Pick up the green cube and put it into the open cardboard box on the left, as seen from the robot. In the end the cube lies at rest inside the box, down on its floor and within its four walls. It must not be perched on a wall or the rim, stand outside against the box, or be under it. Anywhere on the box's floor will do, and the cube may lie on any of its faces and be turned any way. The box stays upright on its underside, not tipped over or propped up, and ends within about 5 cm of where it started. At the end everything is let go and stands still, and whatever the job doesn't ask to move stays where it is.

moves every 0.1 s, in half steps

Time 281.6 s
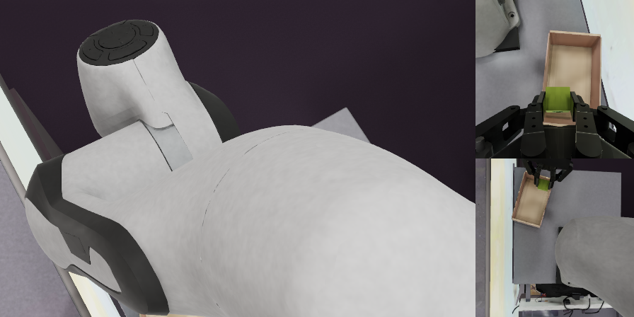C573 R484715283511592462406498467029e533572245

R462554482496508500490
R467550485495506501490
R471544490495506501490
R475540492496506502490
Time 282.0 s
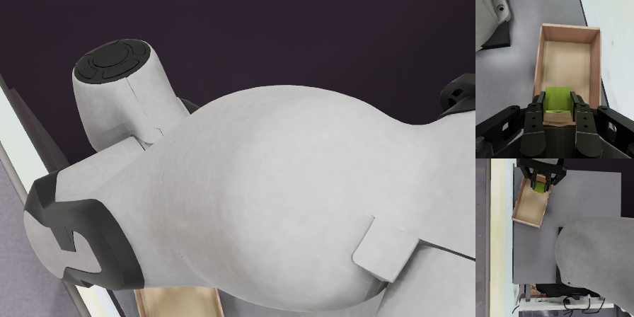C573 R482722281511591461405497467029e528571254

R478538494497506501490
R480530495499506502490
R481528496499506502490
R482526499
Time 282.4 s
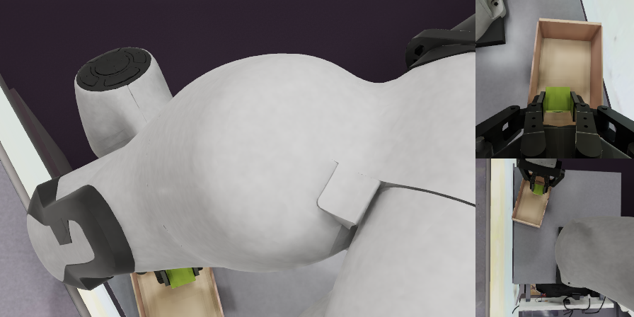C573 R482725280511591460405497468029e525571260

R482528499
R482528499
R483524497
R485520498
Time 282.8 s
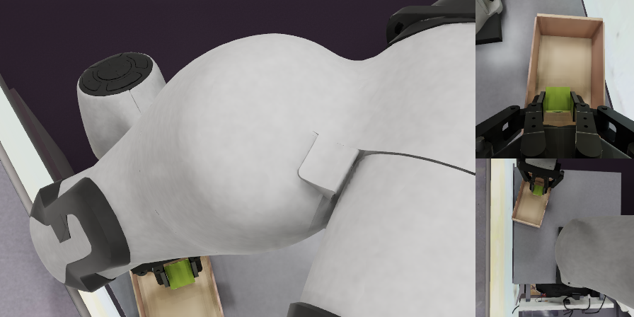C573 R482727280510591460405497468029e524572263

R484514500
R486512501
R485510503
R487510502
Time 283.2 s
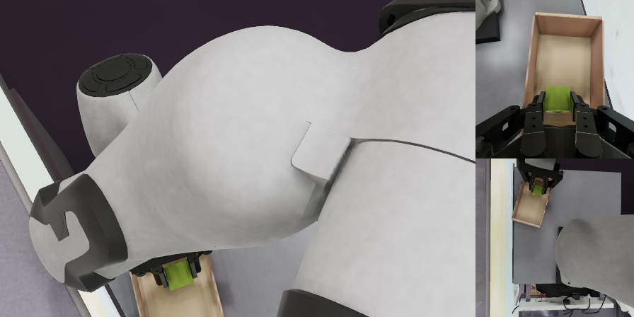C573 R481728280510591460405497469029e523572264

R488510500
R491508499
R494504499
hold
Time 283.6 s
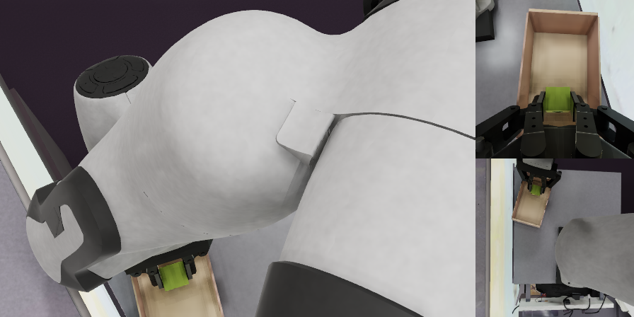C573 R480729280509591460405496470029e522572267

hold
R502498504
R503498502
R503498502
R503498502
R503498502
R503498502
R503498502
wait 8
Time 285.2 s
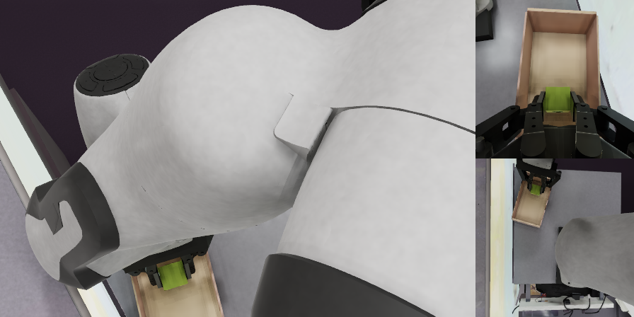C573 R479729280509591459405496471029e521572267

R503498499500498500516
R503498499500498500516
R504500498500498500516
R505500499500500500509
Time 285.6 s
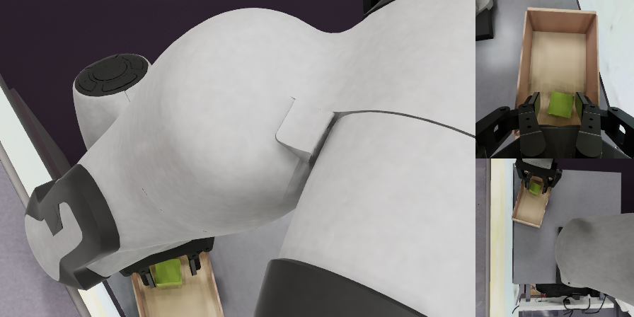C573 R479729280509591460405496470045e522572267

R505500499
hold
hold
hold
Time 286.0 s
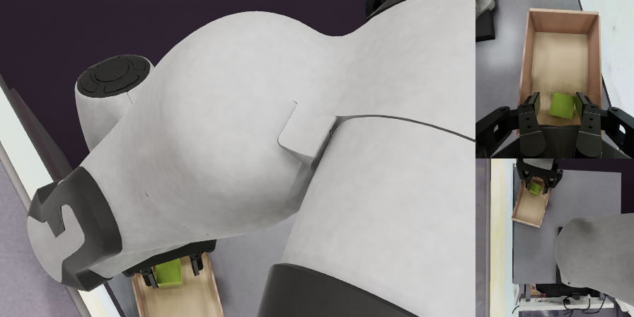C573 R480729280509591460405497470045e522572266

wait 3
R496482507
R495464513
R493426524
R487394534
R485370538502500501540
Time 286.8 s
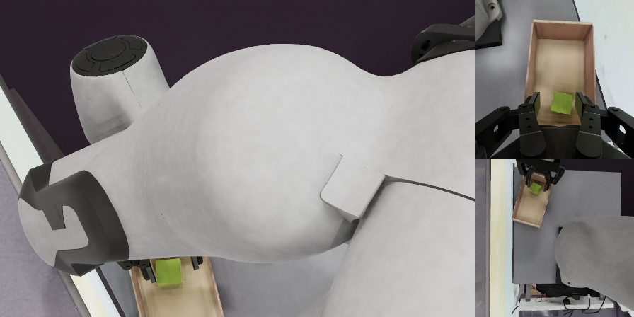C573 R480721282509590458404496471046e527571257

R486358536504498500540
R494394526504498500538
R500436519505498499525
R505474512504500498512
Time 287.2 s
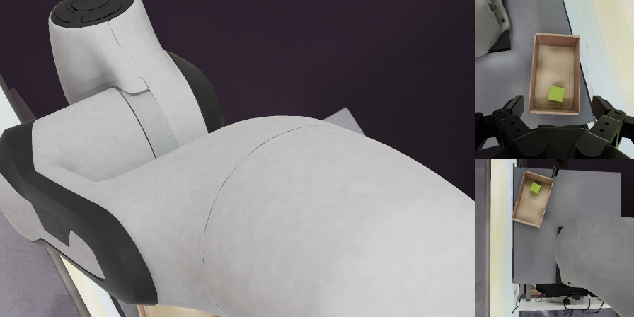C573 R478705285507591460405494470085e535572241

R505496508
R505504503499500495500
R505506503497500494500
R502504504
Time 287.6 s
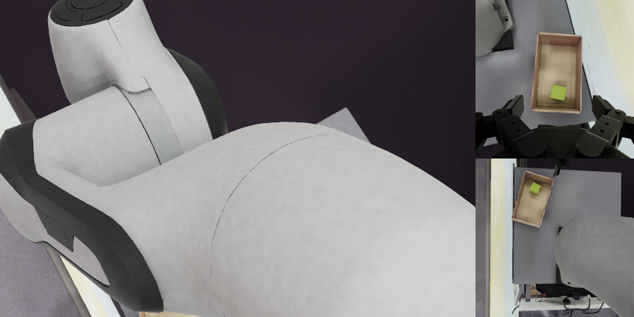C573 R479705286508592461405496469085e536573240

R497504501
R494502499
R489500498
R488498500
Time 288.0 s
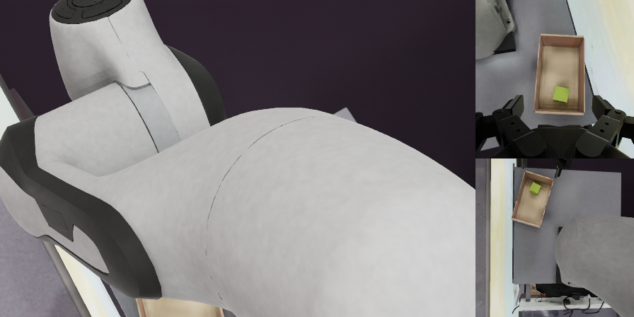C573 R479706286510591459405497470085e535572242

R490496501
R493498500
hold
Re498502487
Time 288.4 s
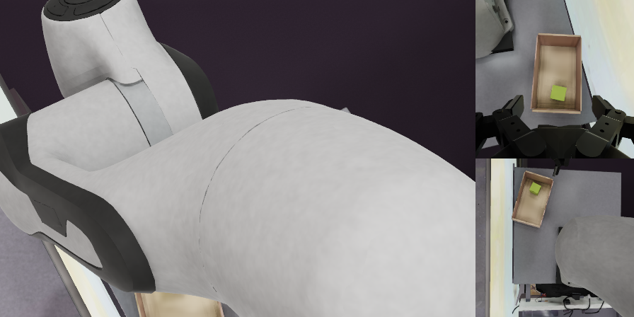C573 R478705286510591459405497470085e534572244

Re498502487
hold
hold
hold
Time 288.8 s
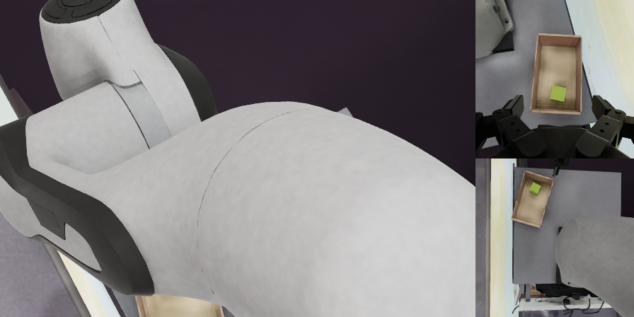C573 R478705286510591459405497470085e534572243

hold
hold
hold
R498496499
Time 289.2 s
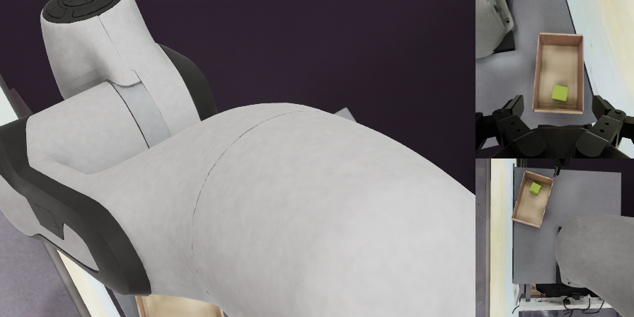C573 R479706286511591459405498470085e534572243

R497496498
R497496498
R498496499
hold
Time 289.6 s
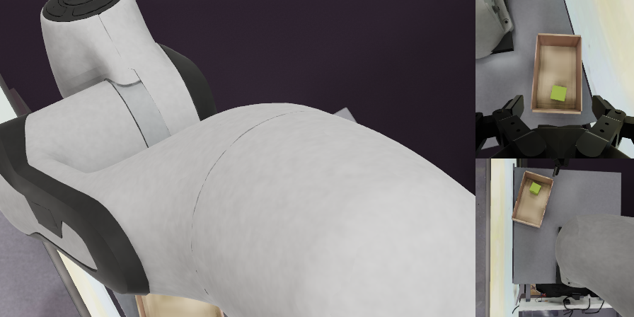C573 R478705286510591459404497470085e534572243

done
